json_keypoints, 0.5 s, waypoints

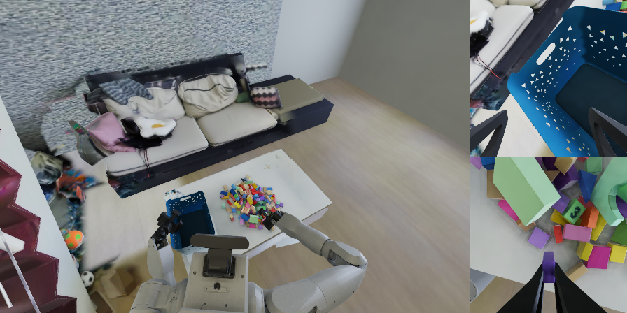R 520 -254 79, 18 21 -96, 75 -66 0, 11. L 433 331 305, 80 -3 -60, -34 -85 -41, 89. Camera -51 -48 1429, 66 3 -75, 6 -100 2
{"right": {"points": [498.3, -280.2, 194.5, 508.4, -244.1, 79.4, 532.1, -264.7, 79.3]}, "left": {"points": [337.2, 334.7, 376.6, 415.1, 285.1, 282.6, 451.9, 377.4, 327.6]}}

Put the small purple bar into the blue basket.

{"right": {"points": [454.1, -133.8, 309.2, 478.7, -87.0, 201.1, 494.2, -99.7, 201.0]}, "left": {"points": [337.0, 334.7, 376.6, 415.0, 285.3, 282.5, 451.6, 377.4, 327.5]}}
